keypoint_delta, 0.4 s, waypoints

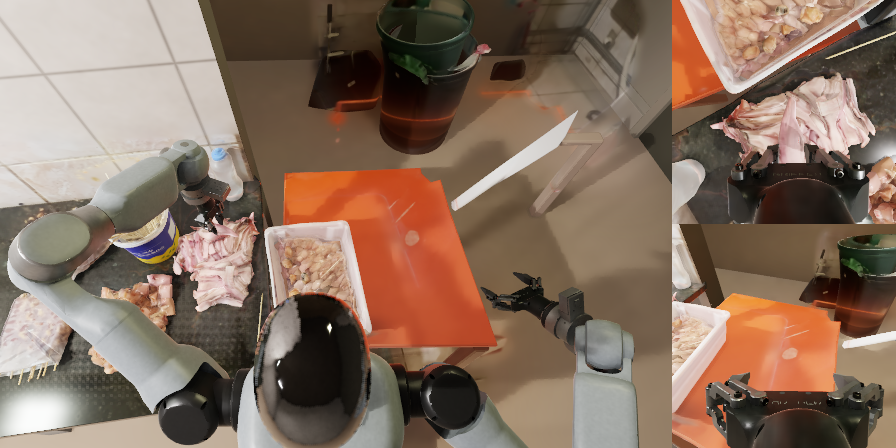R 424 963 401, -35 59 73, 91 3 41, 102. L -347 1004 579, 1 100 0, -33 0 -94, 31. Camera 1201, 0 86 51, 100 0 0

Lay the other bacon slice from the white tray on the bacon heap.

L469498521512500503484500499
